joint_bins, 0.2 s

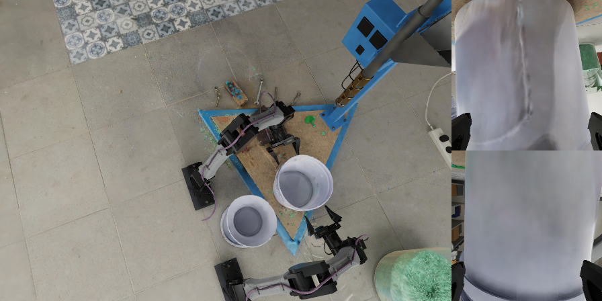R joints 0 139 104 -79 -78 60, 413 -70 120, -7 98 -19, -99 -9 -11, 89. L joints 16 128 97 -79 62 -60, 396 190 125, 9 -89 -45, 99 4 12, 89. Camera 42 10 1262, 10 26 -96, 94 -35 0

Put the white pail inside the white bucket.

120 108 115 115 157 99 252 137 122 132 112 113 154 254
